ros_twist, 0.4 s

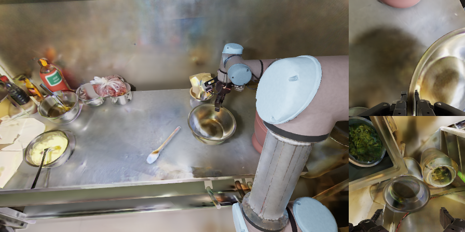R 375 -286 487, 50 -1 -87, -2 100 -3, 87. L 445 563 137, -18 2 -98, -98 11 18, 13. Camera -225 551 866, 59 22 -78, 33 -94 -2

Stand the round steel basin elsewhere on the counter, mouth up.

right_twist: {linear: {x: 0.000, y: 0.000, z: 0.000}, angular: {x: 0.00, y: 0.00, z: 0.00}}
right_gripper: {position: 0.087}
left_twist: {linear: {x: 0.023, y: 0.309, z: -0.011}, angular: {x: 0.01, y: -0.01, z: 0.15}}
left_gripper: {position: 0.000}
